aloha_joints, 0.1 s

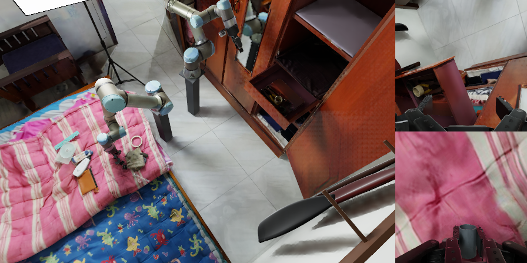R joints -17 -46 124 -169 -91 -46, -9 -699 19, 0 0 -100, 86 50 0, 26. L joints 78 -129 114 -110 -86 -66, 366 286 639, 58 -4 -82, -67 55 -50, 88. Camera 976 -817 1888, -30 33 -89, 75 66 -1
[1.365, -2.259, 1.987, -1.923, -1.499, -1.145, 1.00, -0.290, -0.794, 2.161, -2.949, -1.580, -0.808, 0.29]

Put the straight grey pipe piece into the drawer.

[1.365, -2.259, 1.987, -1.923, -1.499, -1.145, 1.00, -0.290, -0.837, 2.169, -2.914, -1.580, -0.808, 0.00]
